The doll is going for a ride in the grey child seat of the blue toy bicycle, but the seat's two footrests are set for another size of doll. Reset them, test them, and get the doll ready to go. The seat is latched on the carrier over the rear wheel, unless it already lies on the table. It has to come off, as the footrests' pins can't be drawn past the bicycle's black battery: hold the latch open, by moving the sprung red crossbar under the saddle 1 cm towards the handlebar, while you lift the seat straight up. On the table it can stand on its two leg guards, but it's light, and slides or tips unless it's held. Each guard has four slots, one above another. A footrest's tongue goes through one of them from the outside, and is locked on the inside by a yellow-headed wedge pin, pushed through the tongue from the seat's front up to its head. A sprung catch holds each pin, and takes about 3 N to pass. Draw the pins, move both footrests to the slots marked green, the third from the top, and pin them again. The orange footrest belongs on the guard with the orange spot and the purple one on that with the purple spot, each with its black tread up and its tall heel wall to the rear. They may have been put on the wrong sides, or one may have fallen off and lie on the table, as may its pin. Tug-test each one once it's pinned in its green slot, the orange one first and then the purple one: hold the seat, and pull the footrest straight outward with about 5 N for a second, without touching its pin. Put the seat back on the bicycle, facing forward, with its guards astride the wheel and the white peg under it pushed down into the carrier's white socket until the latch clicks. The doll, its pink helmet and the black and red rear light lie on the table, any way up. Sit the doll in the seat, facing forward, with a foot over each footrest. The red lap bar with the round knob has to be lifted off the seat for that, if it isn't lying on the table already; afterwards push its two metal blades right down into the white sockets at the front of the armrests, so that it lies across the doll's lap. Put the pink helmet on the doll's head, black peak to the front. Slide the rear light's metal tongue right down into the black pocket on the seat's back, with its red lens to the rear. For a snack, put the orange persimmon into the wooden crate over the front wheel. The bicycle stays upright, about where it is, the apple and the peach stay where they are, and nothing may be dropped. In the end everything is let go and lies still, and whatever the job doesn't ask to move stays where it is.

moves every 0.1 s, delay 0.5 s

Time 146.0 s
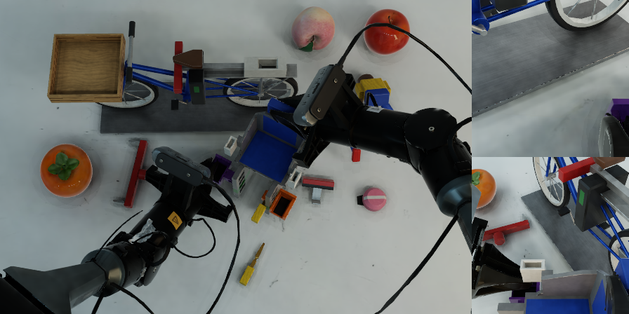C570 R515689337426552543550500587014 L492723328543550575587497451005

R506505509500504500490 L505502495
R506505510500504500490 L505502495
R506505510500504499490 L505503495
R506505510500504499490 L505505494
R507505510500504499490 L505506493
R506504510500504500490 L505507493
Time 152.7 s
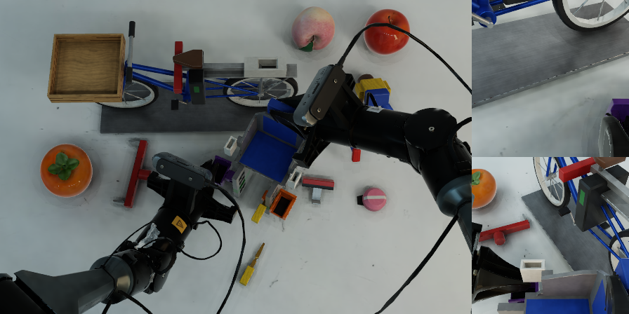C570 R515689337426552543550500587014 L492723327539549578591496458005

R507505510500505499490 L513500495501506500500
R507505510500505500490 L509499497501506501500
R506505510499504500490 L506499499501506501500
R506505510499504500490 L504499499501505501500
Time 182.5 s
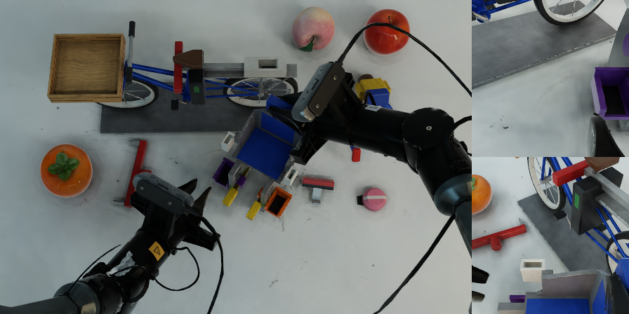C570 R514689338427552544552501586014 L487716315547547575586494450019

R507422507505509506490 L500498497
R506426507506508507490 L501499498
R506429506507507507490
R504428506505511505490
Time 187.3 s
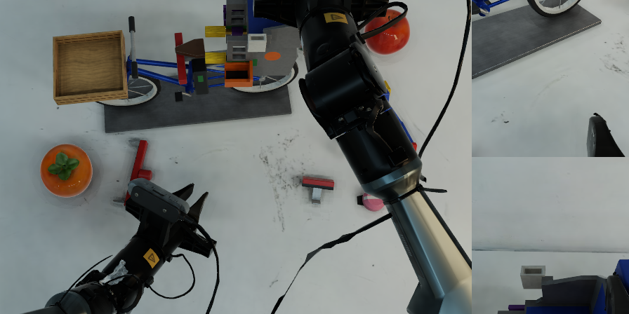C570 R523643361497545589600502502014 L487715314547547575586494449019

R497506500
R497504500
R498502500
hold
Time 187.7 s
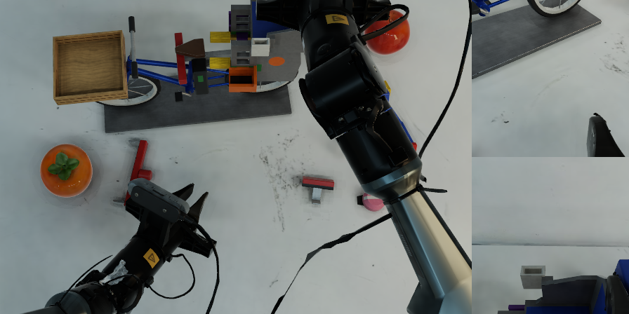C570 R524645360500548588600500500014 L487715314547547575586494449019

hold
hold
R501498500
R500493505503499500490
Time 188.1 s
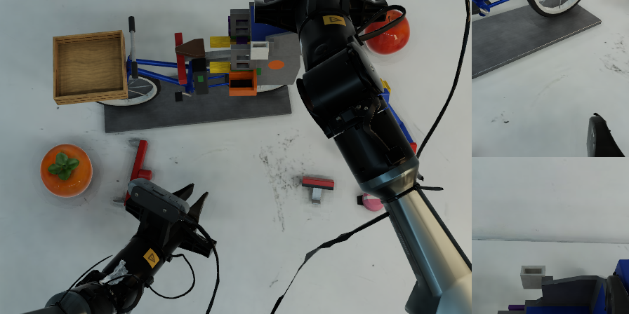C570 R523647360499550587600500501014 L487715314547547575586494449019

R499487510504497501490
R497488516506495501490
R497491521508493501490
R498501520507494501490
R498508518506495501490
R499514511504497501490
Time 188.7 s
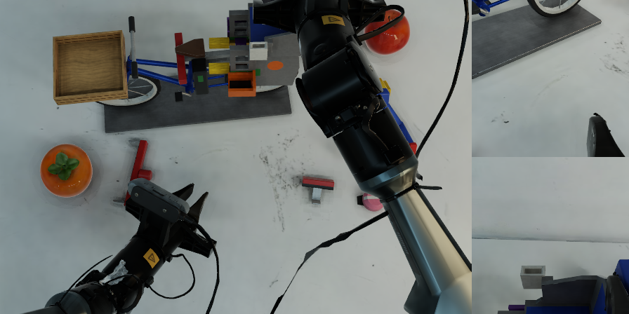C570 R523646361499549587600500502014 L487715314547547575586494449019

R499515507502498500490
R500512504
R503501502
R503498501503500502490
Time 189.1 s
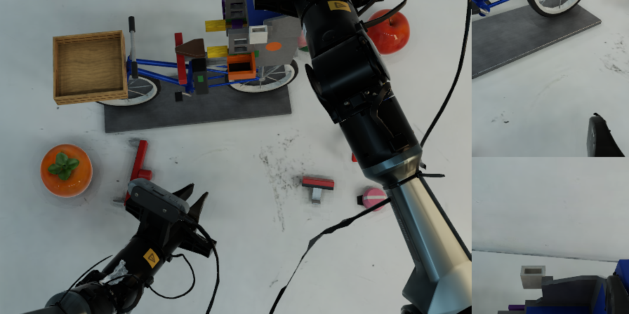C570 R522645366493543590600500508014 L487715314547547575586494449019

R504498501503500502490
R504499500503500502490
R504499500503501501490
R504497500503501501490
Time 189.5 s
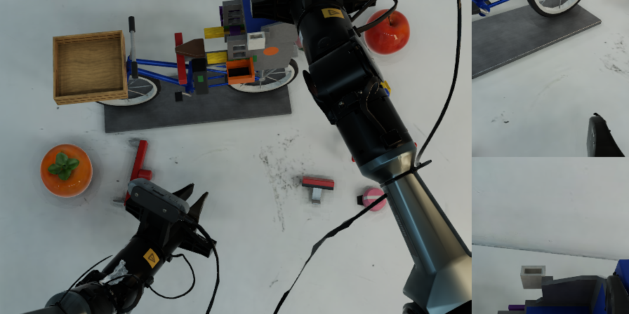C570 R521652368491544589599499511014 L487715314547547575586494449019

R504494500503501501490
R502491499503500502490
R502490499503500502490
R502490499503500502490
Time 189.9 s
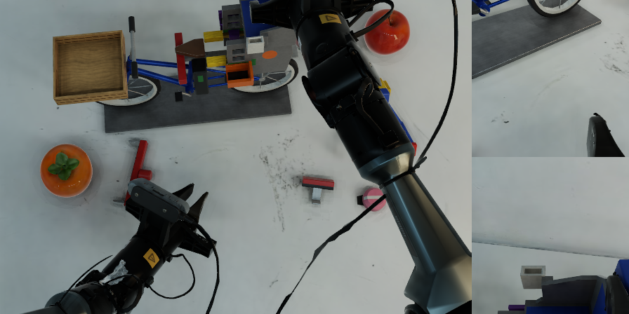C570 R521655369490544589599499511014 L487715314547547575586494449019

R502490499503500501490
R502492499
R502495500
R502498500
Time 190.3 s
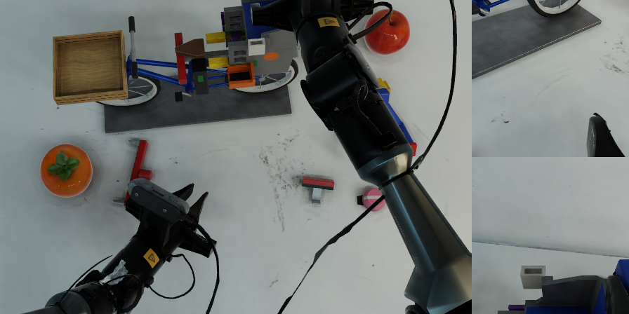C570 R521656369491544590599499510014 L487715314547547575586494449019

hold
hold
hold
hold
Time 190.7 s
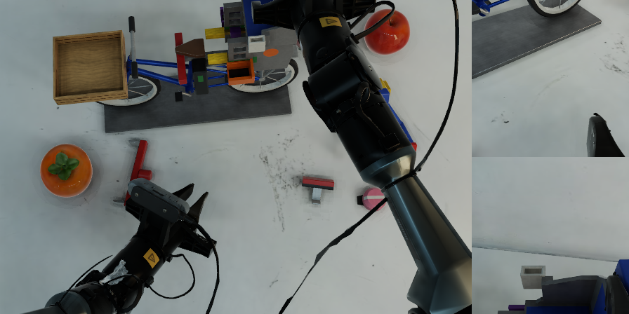C570 R521654369491541591599500510014 L487715314547547575586494449019

hold
R500510500
R500518501
R500518501
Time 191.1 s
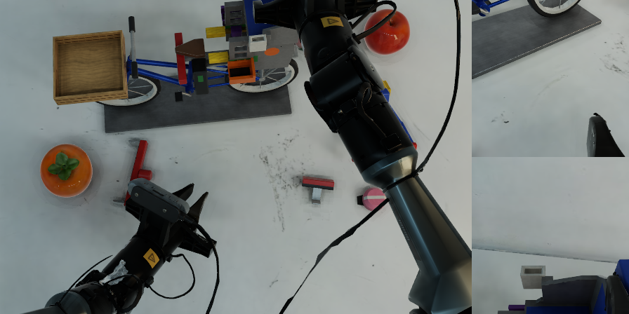C570 R522654369491541591599500510014 L487715314547547575586494449019

R499517501
R499514501
R499512500
R499508500
R499507500499500501490
R499506500
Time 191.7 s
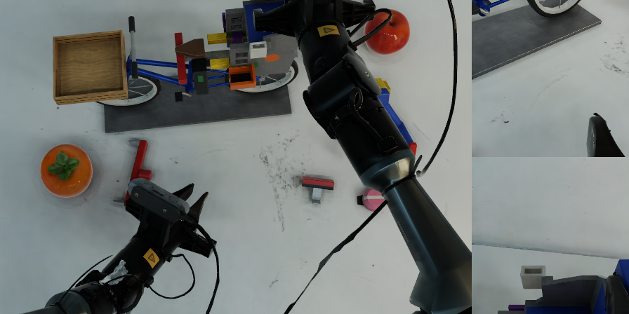C570 R522659369491542590599499510014 L487715314547547575586494449019

R499508500
R500510499
R500511500
R500508500
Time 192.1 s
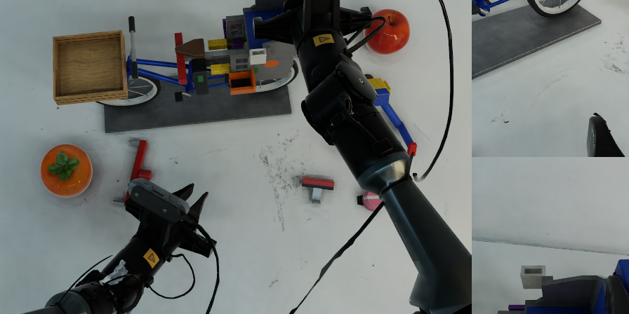C570 R522663369491541591599500510014 L487715314547547575586494449019

R500504500
R500502500
hold
hold
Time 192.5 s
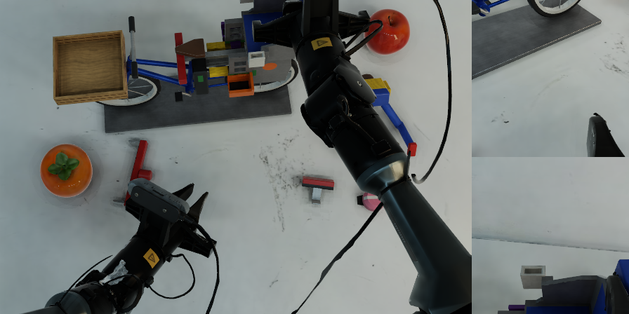C570 R522665368490542590599500510014 L487715314547547575586494449019

hold
hold
hold
hold
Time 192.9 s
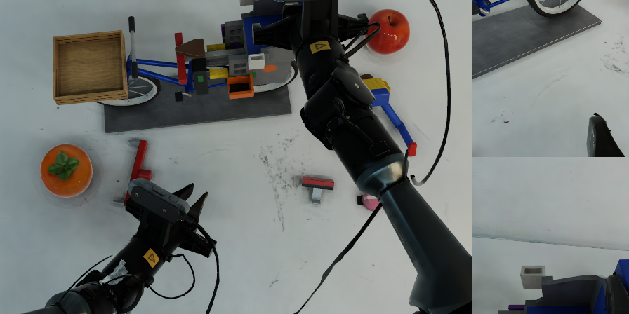C570 R522666369490541590599501510014 L487715314547547575586494449019

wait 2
R500502499
R500503498
R500504498
R499503499
R498502499
R498503499
R497506499
R497508500
R498511500
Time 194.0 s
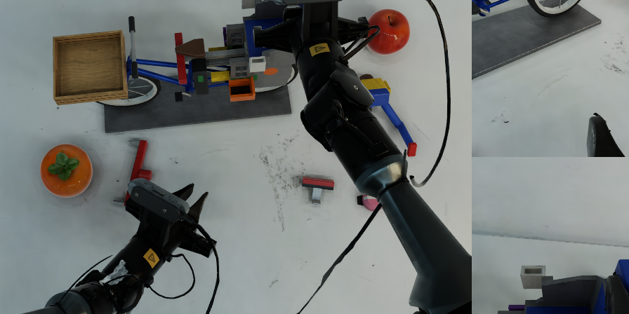C570 R522668368491542590600500509014 L487715314547547575586494449019

R498514500
R498514500
R498515500
R499515500
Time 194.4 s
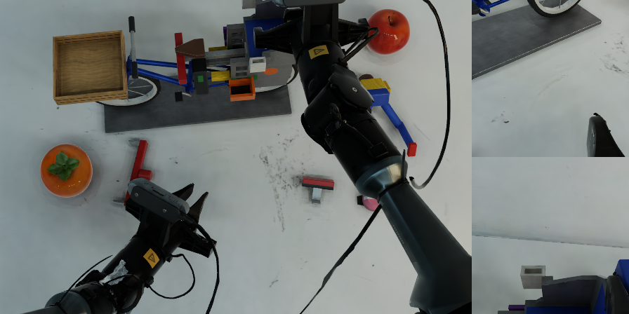C570 R522668368491541591600501509014 L487715314547547575586494449019

R498516500
R498516501
R499515500
R499514500
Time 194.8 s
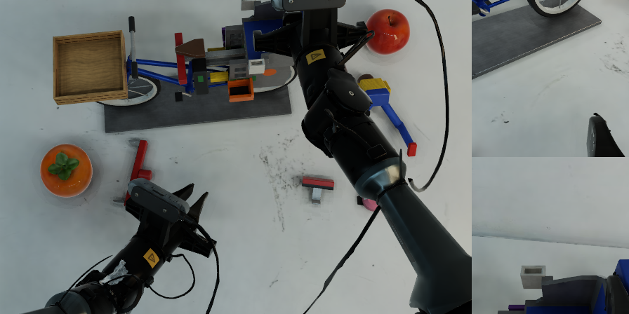C570 R522670368490540591600501510014 L487715314547547575586494449019

R498514500
R498514501498500498490
R499513501498500498490
R499512500
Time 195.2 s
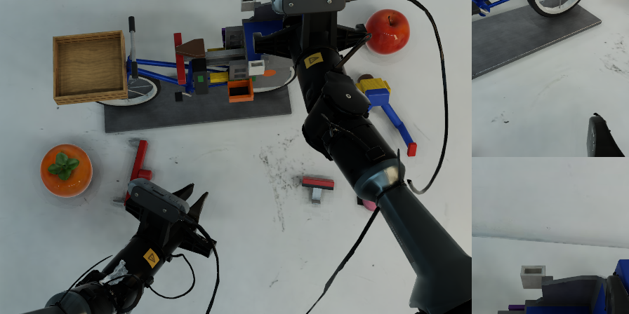C570 R522671368490539591600501510014 L487715314547547575586494449019

R499512501
R499511501
R500508500
R501504500
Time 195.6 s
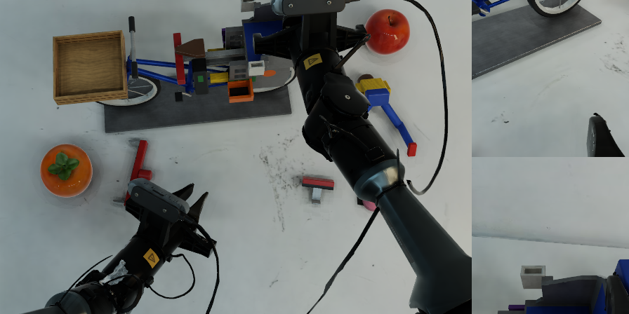C570 R522671368490539592600501510014 L487715314547547575586494449019

R501504500
R501504500
R501504500
R501504500
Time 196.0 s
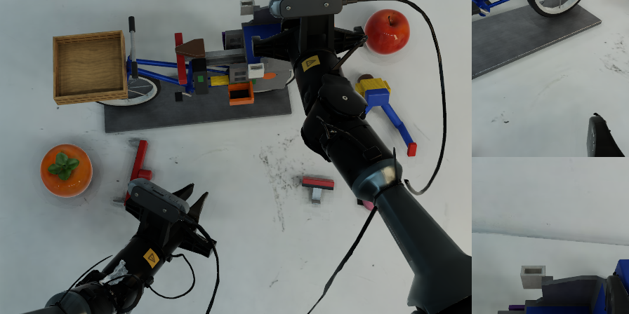C570 R522673368490540591599500510014 L487715314547547575586494449019

R501503500
R501503500
R501503500
R501503500
R501503500
R501503500
R501503500
R501502500
R500503500
R500502500
R500502500
R501499499
R501496498498500500490
R500496498
R501495496498502500490
R502495493498503500490
R501495492
R502494490499503499490
R502495488499504500490
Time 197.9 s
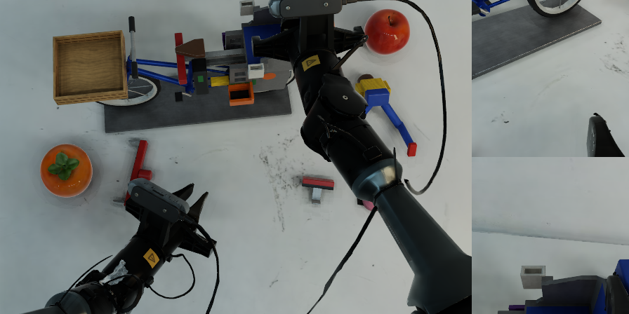C570 R522673368490541591599500510014 L487715314547547575586494449019

R502495488499504500490
R502495488499504500490
R502495487500503500490
R502495487500503500490
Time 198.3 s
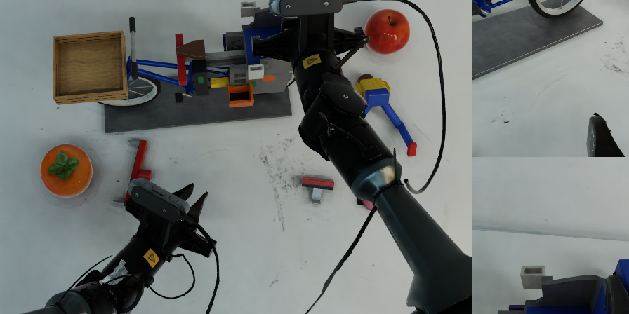C570 R522673368492542590600500509014 L487715314547547575586494449019

R502495487500503500490
R501496487500504500490
R501496489
R501495491
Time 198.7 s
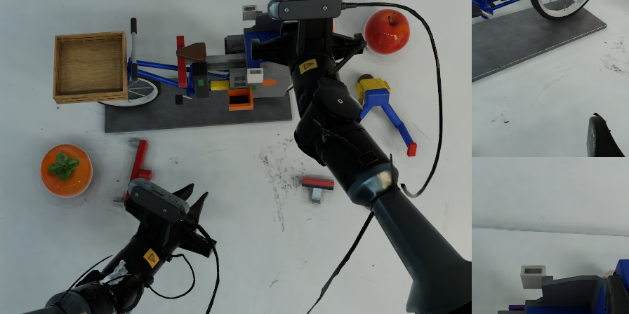C570 R522673366495543590600500506014 L487715314547547575586494449019

R500495493
R500495493
R500495494
R500495494
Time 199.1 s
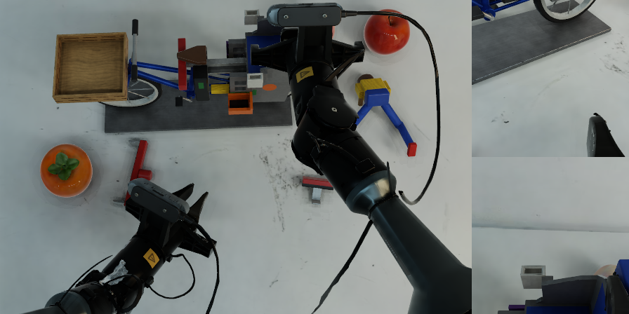C570 R523673363498543590600500502014 L487715314547547575586494449019

R500495494
R500495494
R500495495
R499495497
R499496499
R499496499
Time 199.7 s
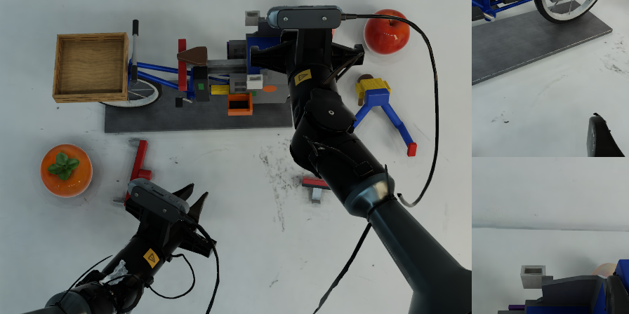C570 R523673363499543590600500501014 L487715314547547575586494449019

R499496500
R499496500
R499496500
R499496500
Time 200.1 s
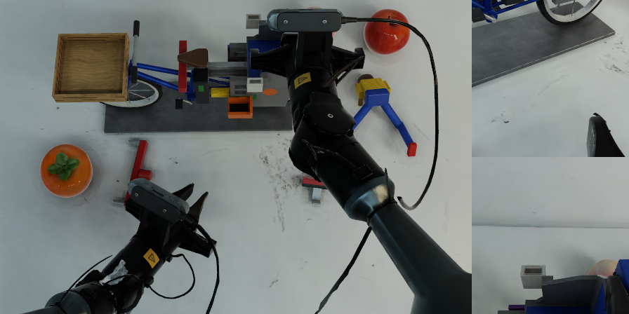C570 R523673361500544590600500500014 L487715314547547575586494449019

R499497500
R499497500
R499497500
R499497500
R499497500
R499498500
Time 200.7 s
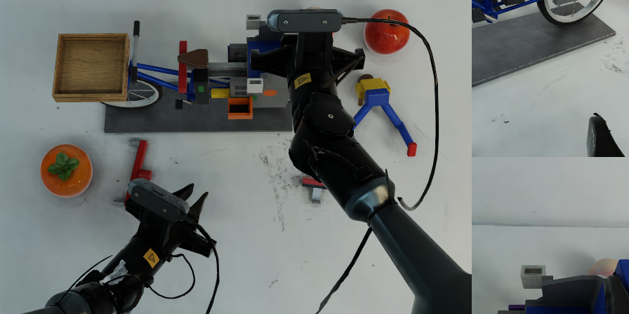C570 R523673361500544590600500500014 L487715314547547575586494449019

R500497500
R500498500
R500498500
R500498500
R500499501
R499500501
R499500501500500500517
R500500501500500500517
R500500502500500500512
R503501503
R504501504
R504501504
R504496491
R504490479
R504485468
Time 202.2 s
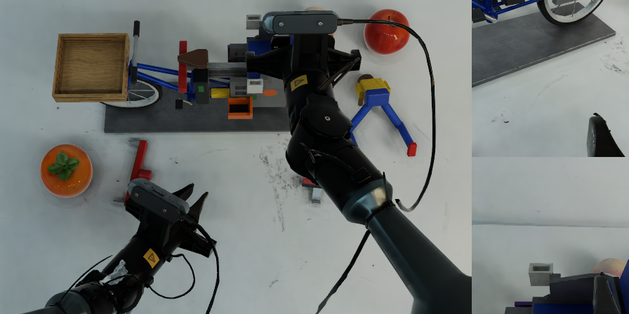C570 R521672360499544590600500501029 L487715314547547575586494449019

R502483463
R514482472501501499500
R527483482501502498500
R537483489501503498500
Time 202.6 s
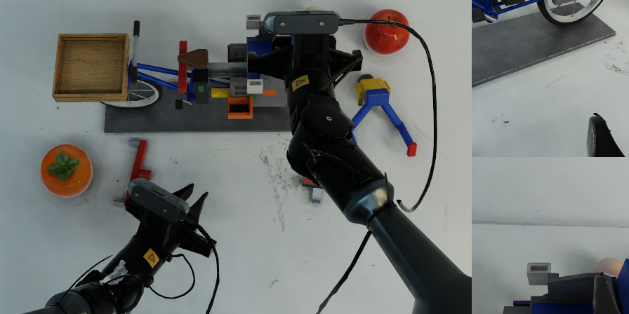C570 R522672359499544590600500501029 L487715314547547575586494449019

R538502493497500497508
R534520495493496496508
R525529497492493496500
R516536499492491498510
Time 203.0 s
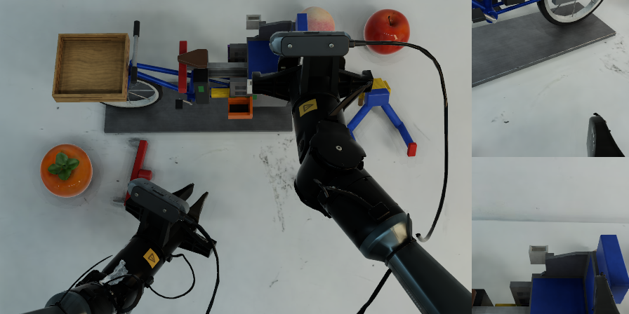C570 R525664348500543590600500501029 L487715314547547575586494449019

R510538500493490500510
R508540501494490501505
R510541503496491502512
R513542505497492503511
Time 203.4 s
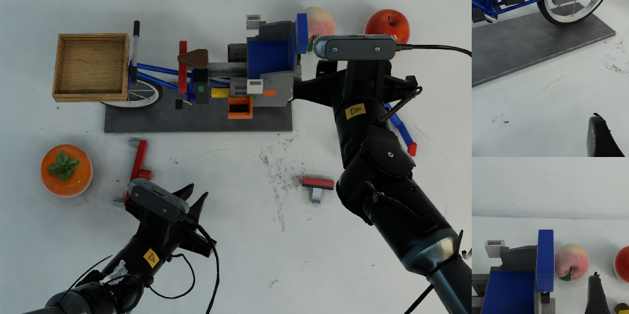C570 R537666346502547588600497500036 L487715314547547575586494449019

R514543507498493504506
R518542508500495503511
R521539509502498503510
R523537509503500503505
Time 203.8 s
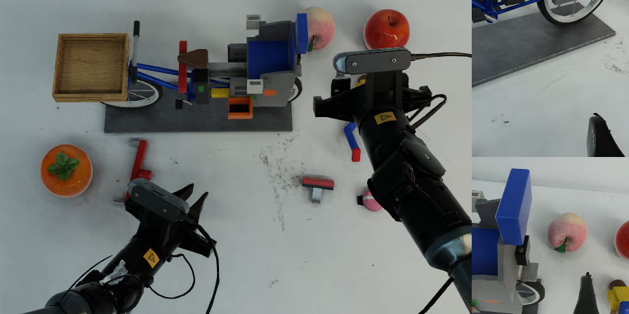C570 R543677346494554584600496509048 L487715314547547575586494449019

R522538509504502502507
R523538510504504500506
R521536510504505499500
R515526508503503500500
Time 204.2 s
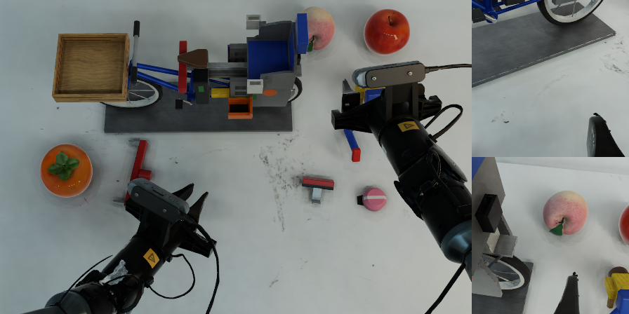C570 R549690347488555582599499515063 L487715314547547575586494449019

R508523507502502500500
R503522506
R500523504500501500500
R500521503
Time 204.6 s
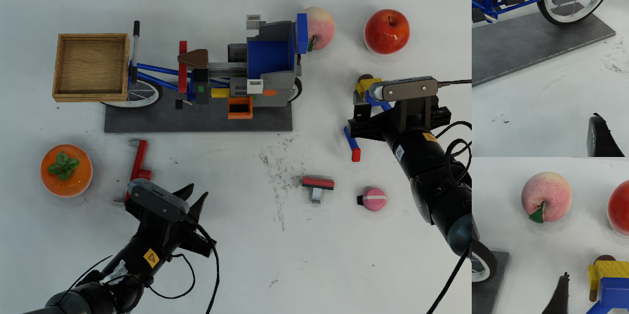C570 R556702349488553584599501514071 L487715314547547575586494449019

R499518502
R498515502
R498514502500501500500
R498513502
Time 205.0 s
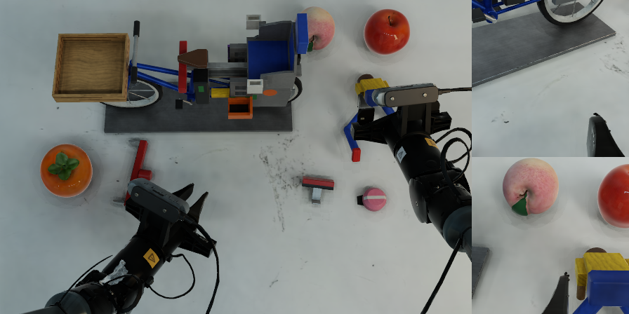C570 R559709351490552585599500512071 L487715314547547575586494449019

R498513502
R497511502
R497508502
R498505501
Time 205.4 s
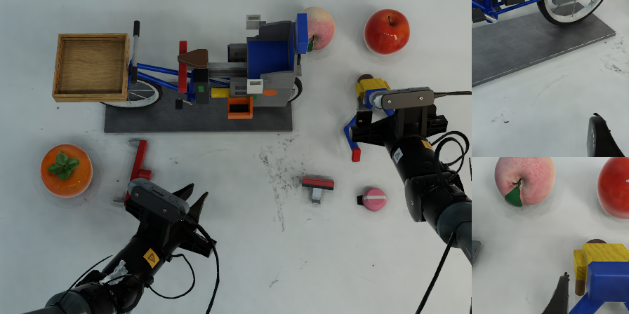C570 R560714352491553584599499511071 L487715314547547575586494449019

R498503501
R498503501
R498503501
R498503501
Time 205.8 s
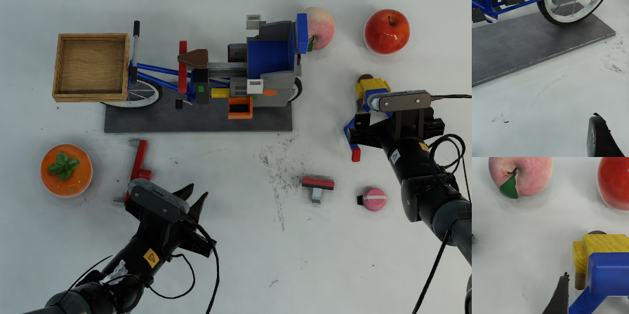C570 R560717352492554584600499510071 L487715314547547575586494449019

R498502500
R499502500
hold
hold
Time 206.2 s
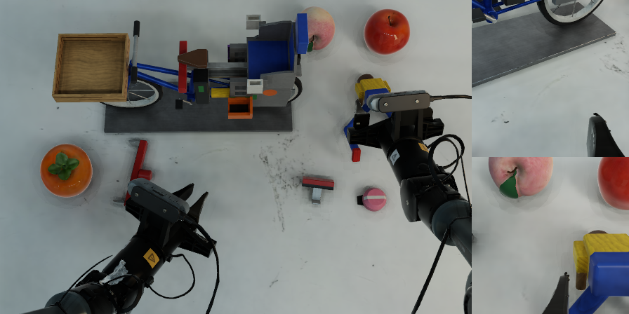C570 R560717352492553584600499510071 L487715314547547575586494449019

hold
hold
hold
R499503505
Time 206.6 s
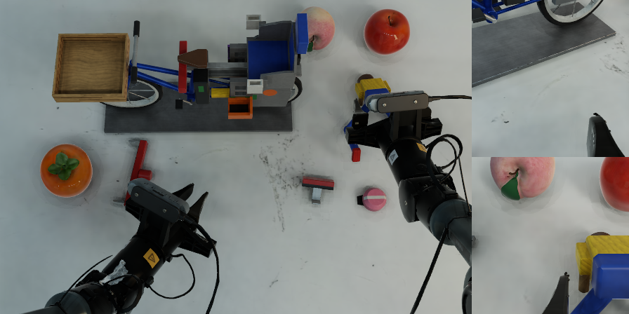C570 R559717353492552585599499510071 L487715314547547575586494449019

R498507511
R498507515
R497504517502500500500
R498500513
R498500511
R498499511
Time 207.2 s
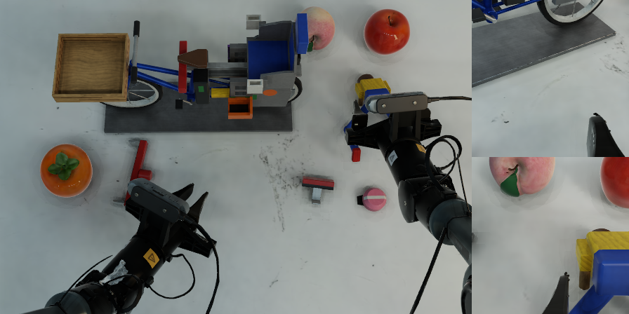C570 R559719353492553584600499510071 L487715314547547575586494449019

R498499512
R498499512
R498499511
R499499511
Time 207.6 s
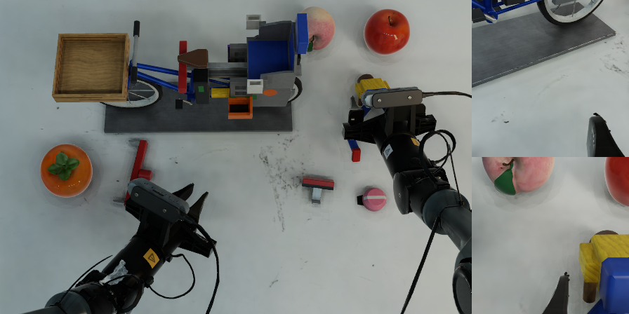C570 R559722357492554584600499510071 L487715314547547575586494449019

R499498509
R499497506
R499497504
R499497503
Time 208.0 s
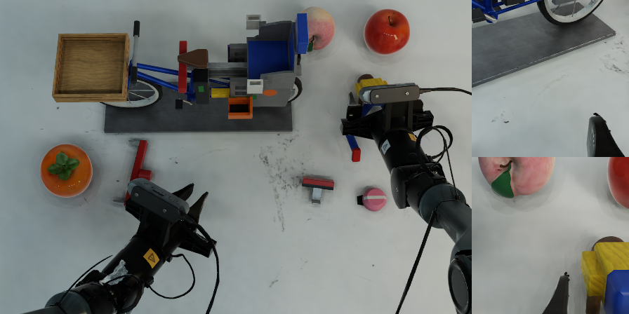C570 R559723359492553584600500510071 L487715314547547575586494449019

R499497503
R499497503
R500498502
hold
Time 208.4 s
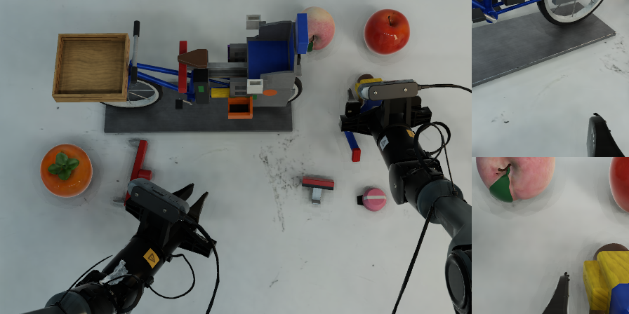C570 R558724361492553585600500510071 L487715314547547575586494449019

hold
hold
hold
hold
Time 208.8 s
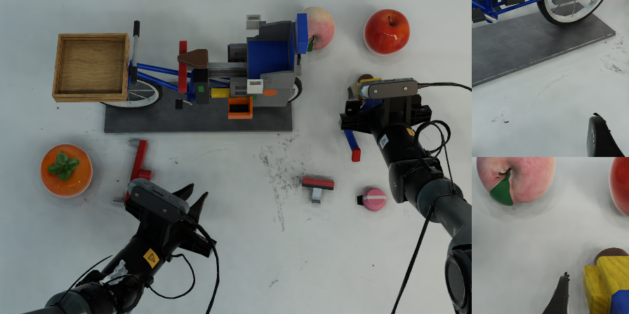C570 R558723362492552585600499510071 L487715314547547575586494449019

R500499500500500500470
R500499500500500500470
R500500500500500500483
R500499500500500500489
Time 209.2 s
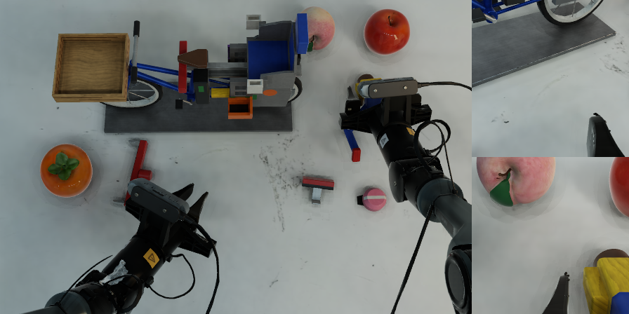C570 R558723362492552585600499510071 L487715314547547575586494449019

R500499500500500500489
R500500500500500500489
hold
hold
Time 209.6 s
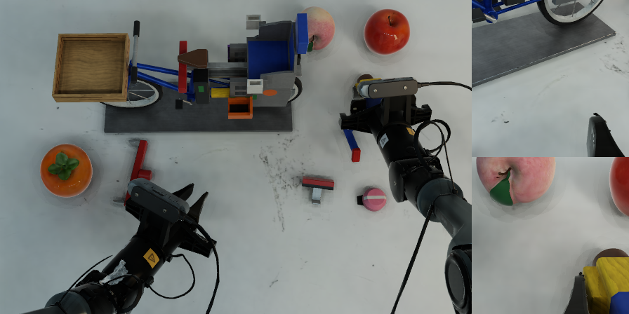C570 R558723362492552585600499510053 L487715314547547575586494449019

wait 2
R499486498500501502490 L487494503495494499500
R497473496500501503490 L474487505491487497500
R493468489500503510490 L468491506487484496500
R489467485500505517490 L468496508485482495500
R486473479500507521490 L473502507483484494505
R484478476499506522490 L477504506482485493505
R481479474499505522490 L482504505482486491506
R479477474500504523490 L486504504482487490500
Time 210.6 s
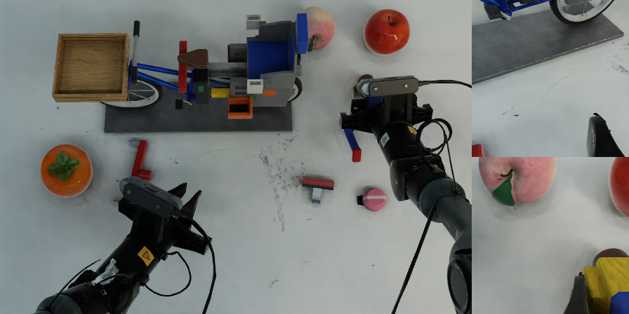C570 R558720361492554584600501509053 L483713314543550575589490456019

R477475474502503524490 L490502502482488488505
R475474473502502524490 L493501501483489487500
R474475471502502524490 L497498501483491486505
R473475469501501524490 L499496501484491485500
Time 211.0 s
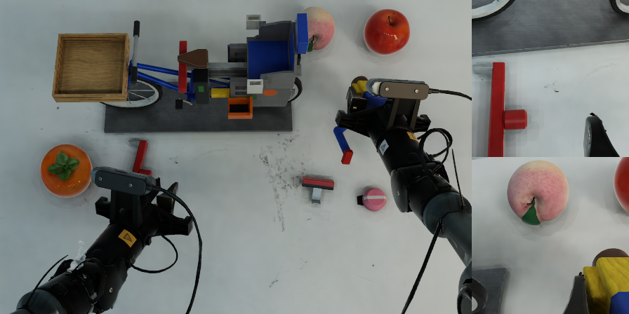C570 R553713353487553584597524500053 L473714316531563571595477478024

R473476469501500523490 L503493501484492483505
R474477469500499524490 L505491500484492482500
R473477470500498524490 L508486501485493480506
R472478470500498524490 L510483501486494480500
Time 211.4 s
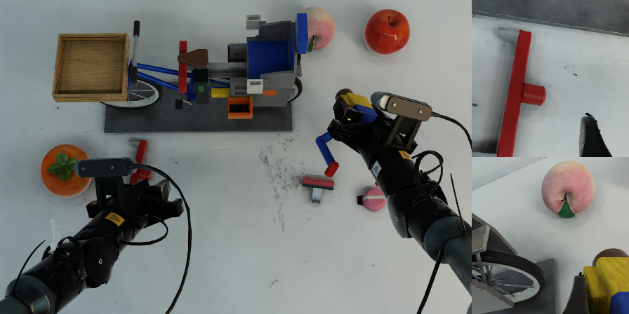C570 R546708346479549585589545496053 L470715317530572563594465494029

R469478473500497523490 L511479502487496479506
R468477475499496523490 L513476503488496478500
R466476479499495524490 L514472504489497477505
R463476481499494524490 L515469504490498477500
